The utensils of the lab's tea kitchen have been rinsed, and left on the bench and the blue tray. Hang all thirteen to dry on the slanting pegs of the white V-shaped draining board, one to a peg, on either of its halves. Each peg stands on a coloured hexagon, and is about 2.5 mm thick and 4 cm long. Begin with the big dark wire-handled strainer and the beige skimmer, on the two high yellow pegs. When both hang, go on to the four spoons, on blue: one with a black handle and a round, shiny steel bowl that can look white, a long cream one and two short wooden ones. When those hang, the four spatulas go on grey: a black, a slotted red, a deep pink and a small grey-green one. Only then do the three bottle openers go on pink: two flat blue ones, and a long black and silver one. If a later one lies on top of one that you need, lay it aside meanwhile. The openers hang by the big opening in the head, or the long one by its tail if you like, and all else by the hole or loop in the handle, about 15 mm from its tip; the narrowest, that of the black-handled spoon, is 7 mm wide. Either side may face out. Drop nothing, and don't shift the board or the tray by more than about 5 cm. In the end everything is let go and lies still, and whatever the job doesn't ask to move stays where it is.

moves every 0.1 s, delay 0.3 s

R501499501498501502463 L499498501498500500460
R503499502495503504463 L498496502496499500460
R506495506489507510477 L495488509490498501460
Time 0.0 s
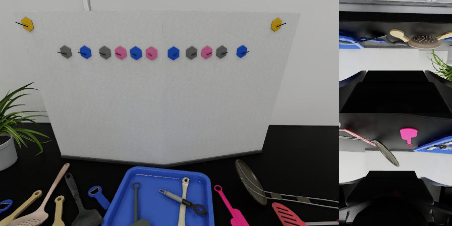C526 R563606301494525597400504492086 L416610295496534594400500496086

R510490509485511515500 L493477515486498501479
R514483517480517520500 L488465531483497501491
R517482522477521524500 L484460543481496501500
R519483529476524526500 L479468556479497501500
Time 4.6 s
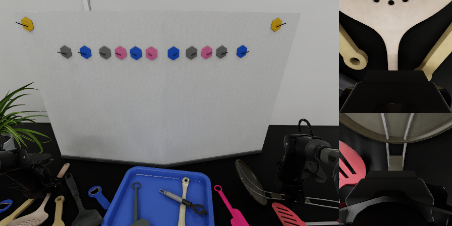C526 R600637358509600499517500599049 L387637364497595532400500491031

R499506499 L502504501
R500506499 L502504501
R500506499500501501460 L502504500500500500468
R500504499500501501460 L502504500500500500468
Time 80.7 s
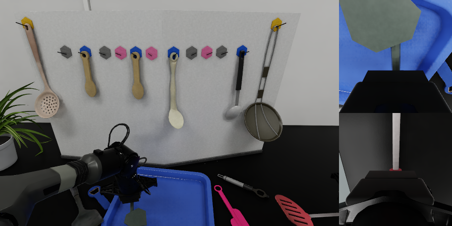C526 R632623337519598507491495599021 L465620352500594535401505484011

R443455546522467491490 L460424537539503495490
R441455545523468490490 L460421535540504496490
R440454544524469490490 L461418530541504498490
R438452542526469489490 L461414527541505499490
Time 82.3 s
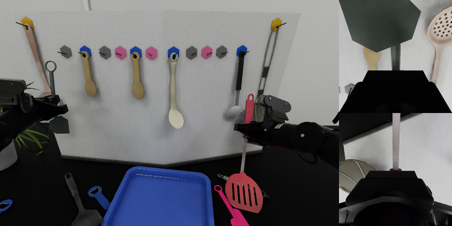C526 R551569371487539591402482494021 L406546381507494600400501507011

R447429513533497495490 L501470505512504497490
R454437518528499498490 L504468498512504497490
R465450525522501501490 L506467494512504497490
R474461530516502503490 L506466493512504497490
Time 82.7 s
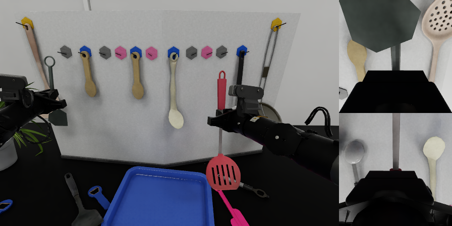C526 R529554374476514596403498476021 L404547388507493599400500507011

R484468526513503504490 L505466493512504497490
R492470520511504504490 L505466493512504497490
R499470511511504505490 L505470493510503498490
R504468505511504505490 L504479495507502498490
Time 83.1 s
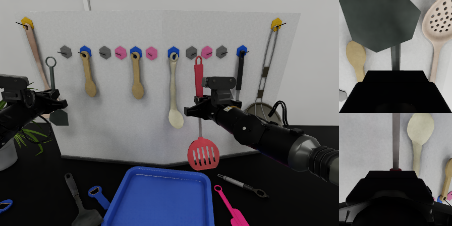C526 R518551382473507596404502473021 L404545388508490599400500508011

R506467501510504506490 L502487496504501499490
R507467500510504505490 L501492497
R507467500510504505490 L501495498
R507468500510504505490 L501498499
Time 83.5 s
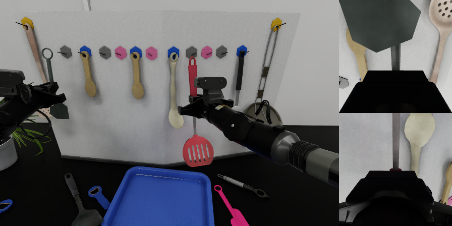C526 R517551384473506596404502473021 L405540387510484598401502510011

R506472499509504504490 L500499499
R505481499506503503490
R503490499503502501490
R502495499
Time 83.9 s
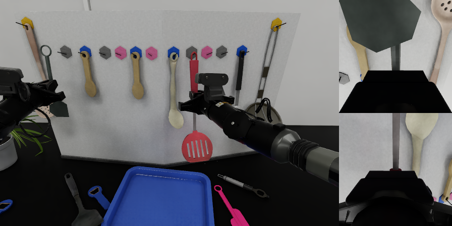C526 R518546385475500597403501475021 L405539387510483598401501510011

R500498499 L500502501
hold
hold
hold
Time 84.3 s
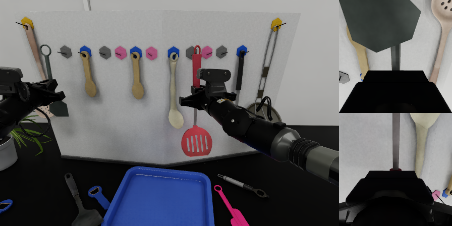C526 R518544385477497597403500477021 L405538386510483598401501510011

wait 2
R502501504 L501502505500501500490
R503504509499501500490 L503503509
R503506512 L503504514
R504509514 L503507517500502500490
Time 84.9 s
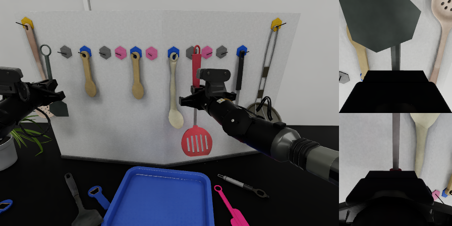C526 R518543385477496597403500477021 L405538387510482598401501510011

R504512512 L503509518
R503510508 L505509518
R503508506 L506507516
R502507505 L507505514
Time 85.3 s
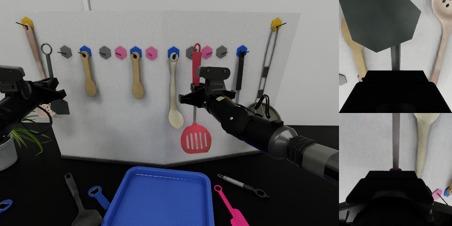C526 R519543387477496597403500477021 L404539391510482598401501510011

R502507504 L506504513500502500490
R502507504 L505504512
R502506504 L505504512
R501505502 L506505512500502500490
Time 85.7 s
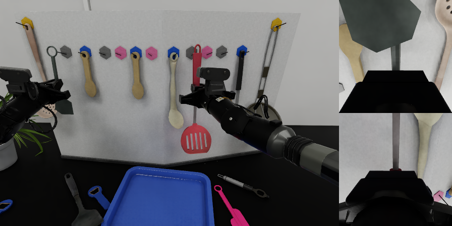C526 R519543387477496597403499477021 L405540395511481598401501511011

R500503501 L506505512
L506505512
L507505512500502500490
L507506513
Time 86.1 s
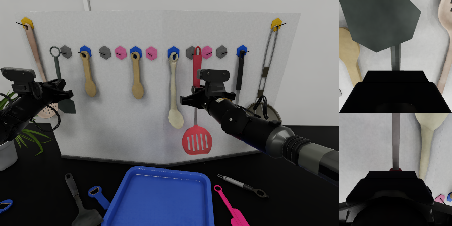C526 R519545388478498597403500478021 L405541399512481597401501512011

L507508510
L507510506499502500490
L506506502
L505503501
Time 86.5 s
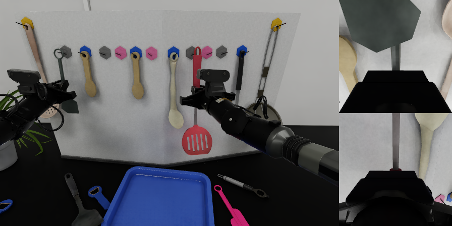C526 R519545388478498597403500478021 L406544403513481597401501513011

L504502500
L504502500
L504502500
L504502500
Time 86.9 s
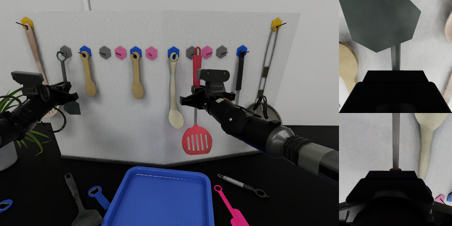C526 R519545388478498597403500478021 L406545403513481597401501514011

L504502500
L503502500
L503502500
hold
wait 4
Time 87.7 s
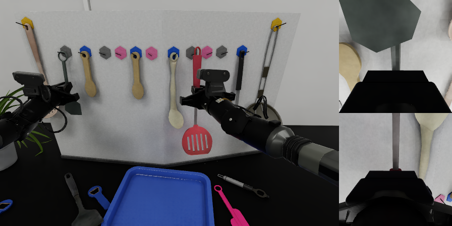C526 R519545388478498597403500478021 L407545403514481597401501515011

R499501500 L499501500499499500514
R497502499 L499501500499499500513
R497502499 L497502496499499500510
R498502499 L496503491
R498502499 L494504482
R497501499 L493503474
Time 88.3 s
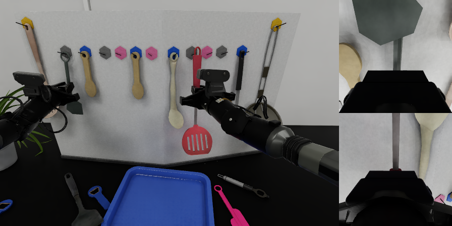C526 R519545388478498597403500478021 L408546403514482597401501515023

R497501499 L493507471499498500500
R498500499 L491512471496496499500
L491528478488493496500
L492542484481490494500
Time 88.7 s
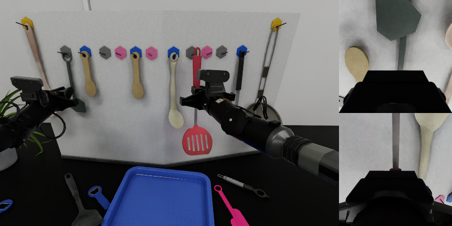C526 R519545388477498597403500477021 L408549395514485598401503515023

L489557491473487492500
L491567494468485490500
L493570494466485490500
L494570492465485490500
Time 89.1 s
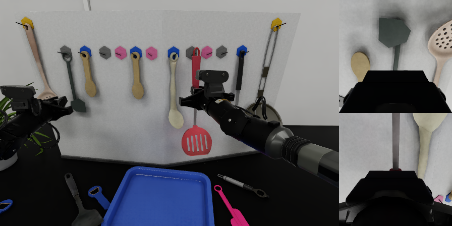C526 R519545388477498597403500477021 L405561389503504600401511502023

L495568488465486491520
L497564486465487492520
L499562484465486491510
L501564481464486492500
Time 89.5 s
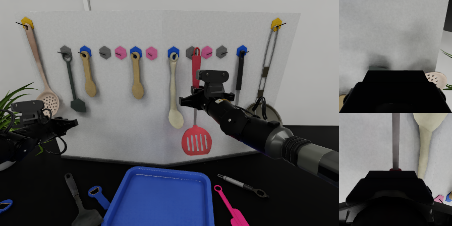C526 R519545388478498597403500478021 L404580385490537592403519482032

L503564477463486492500
L504563474462486492500
L505561471461486492500
L506561468460487493500
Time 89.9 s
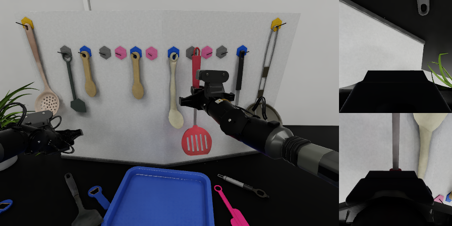C526 R519545388478498597403500478021 L405597379484569571410520460042

L504559470465488495500
L501558473469490497500
L497547478478493500500
L494537482484496502500
